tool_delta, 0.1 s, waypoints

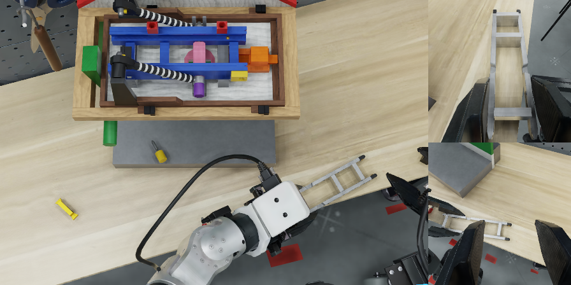R 226 654 149, -49 61 63, 79 0 61, 46. L 121 782 129, 75 50 42, 48 1 -88, 35. Camera 791, 0 96 26, 100 0 0

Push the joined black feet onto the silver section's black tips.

R495530509481507511499 L519505488501500500465
